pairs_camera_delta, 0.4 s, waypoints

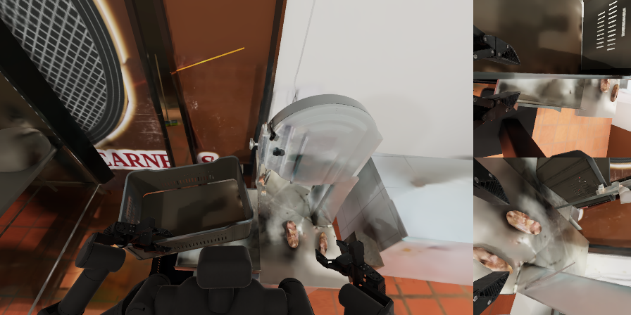R 393 386 908, -31 -17 94, 94 -24 26, 108. L -292 377 897, 63 43 64, 19 72 -67, 52. Camera 1602, 0 -67 -74

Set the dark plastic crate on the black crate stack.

L: position x=-14 y=-66 z=-50 rotation rx=+1.0 ry=-0.5 rz=+0.1 grip=+56
